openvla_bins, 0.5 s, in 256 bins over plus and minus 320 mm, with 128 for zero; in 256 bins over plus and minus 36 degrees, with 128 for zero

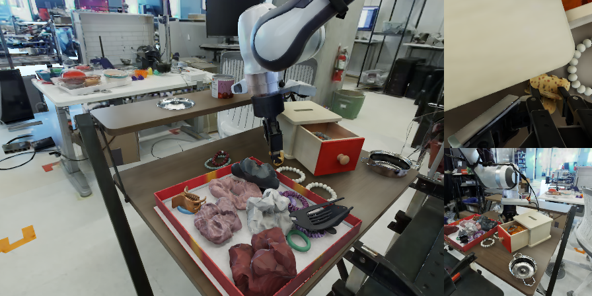R 138 22 663, 21 92 33, -3 34 -94, 23. Camera 336, 4 -89 -46

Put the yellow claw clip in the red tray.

128 117 123 128 128 128 2
